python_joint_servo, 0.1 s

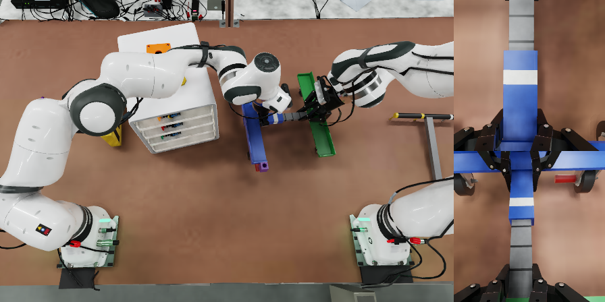R joints 7 12 12 -142 67 143 -136, 419 -276 75, -6 62 -79, 99 11 1, 30. L joints -28 58 -45 -76 42 121 5, 399 -115 81, 0 -9 -100, -99 -13 1, 39. Camera -98 20 1039, 36 0 -93, -1 -100 -1
right.servo_j([0.129, 0.204, 0.208, -2.475, 1.164, 2.488, -2.372])
right.gripper.move(0.030)
left.servo_j([-0.490, 1.017, -0.791, -1.326, 0.736, 2.113, 0.090])
left.gripper.move(0.039)

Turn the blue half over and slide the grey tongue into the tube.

right.servo_j([0.139, 0.214, 0.211, -2.461, 1.150, 2.484, -2.361])
right.gripper.move(0.000)
left.servo_j([-0.507, 1.032, -0.784, -1.294, 0.729, 2.106, 0.098])
left.gripper.move(0.000)
